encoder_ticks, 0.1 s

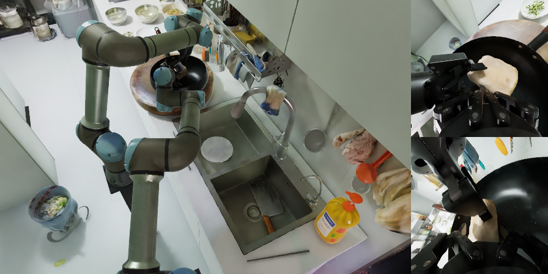R joints 154 -24 39 -157 -92 -124, 452 636 348, 46 64 -62, 20 -75 -63, 87. L joints 113 -67 81 -85 -84 67, 479 621 370, -34 1 -94, 72 64 -26, 0. Camera -28 -479 1334, 32 53 -79, 85 -52 0
3798,1774,2490,258,997,634,87,3334,1283,2975,1077,1090,2807,0

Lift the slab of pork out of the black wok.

3795,1809,2468,203,1011,657,87,3334,1283,2975,1077,1090,2807,0
